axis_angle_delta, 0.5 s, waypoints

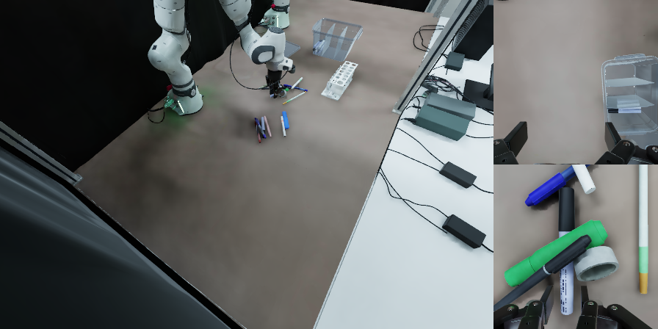R 366 -219 17, 0 0 -100, 90 -43 0, 34. L 550 524 478, -1 7 -100, -7 -99 -7, 88. Camera 854 -1146 862, -34 44 -83, 83 55 -6

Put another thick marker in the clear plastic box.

right position: 0.0 -0.1 0.1; gripper: 0.0
